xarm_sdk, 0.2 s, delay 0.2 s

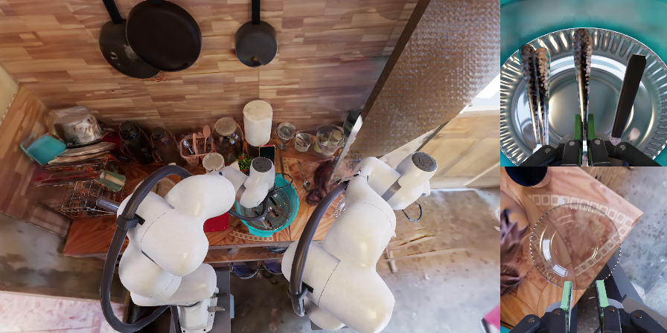R 272 -490 231, 5 -7 -100, -83 -56 0, 29. L 344 -28 107, -1 -3 -100, 65 -76 2, 8. Camera -91 28 1210, 49 0 -87, -5 -100 -2
right.set_servo_cartesian([271.6, -489.8, 231.2, 179.8, -4.9, -55.7])
right.set_gripper_position(273)
left.set_servo_cartesian([344.3, -28.0, 107.2, 179.0, 1.8, 40.4])
left.set_gripper_position(73)

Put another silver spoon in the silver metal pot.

right.set_servo_cartesian([271.5, -489.9, 231.1, 179.8, -4.9, -55.7])
right.set_gripper_position(276)
left.set_servo_cartesian([316.5, 8.4, 170.2, 180.1, 0.2, 40.2])
left.set_gripper_position(2)
